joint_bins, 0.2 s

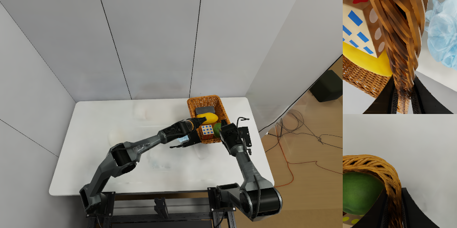R joints 7 67 -45 -19 57 99, 243 -337 193, 30 -26 -92, -95 -12 -28, 11. L joints -61 129 -113 24 45 89, 338 -185 188, 54 -37 -76, -11 86 -50, 13. Camera -132 -49 1020, 54 -2 -84, -4 -100 -1

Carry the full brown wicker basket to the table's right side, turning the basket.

97 123 149 131 105 111 0 121 154 96 123 133 135 0
